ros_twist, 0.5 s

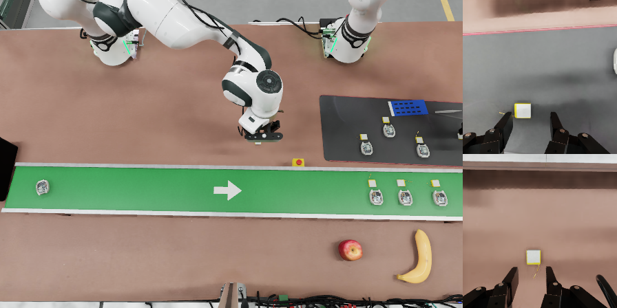R 431 114 77, 0 -1 -100, 2 -100 1, 38. L 424 923 65, 2 0 -100, -11 -99 0, 50. Camera 859 22 1055, -33 -1 -94, 0 100 -2

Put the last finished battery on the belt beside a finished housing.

right_twist: {linear: {x: 0.000, y: -0.001, z: 0.000}, angular: {x: 0.00, y: 0.00, z: 0.00}}
right_gripper: {position: 0.038}
left_twist: {linear: {x: -0.009, y: 0.023, z: 0.000}, angular: {x: 0.01, y: 0.00, z: -0.01}}
left_gripper: {position: 0.049}
